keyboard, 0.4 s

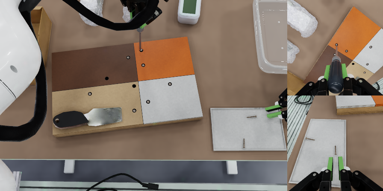R 349 818 238, -78 62 -7, -9 0 100, 15. L -31 647 446, -1 100 0, 72 1 -69, 27. Camera 856, -3 94 34, 100 3 0

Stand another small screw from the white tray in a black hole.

R> r1 L> a2 s2 q40 x27
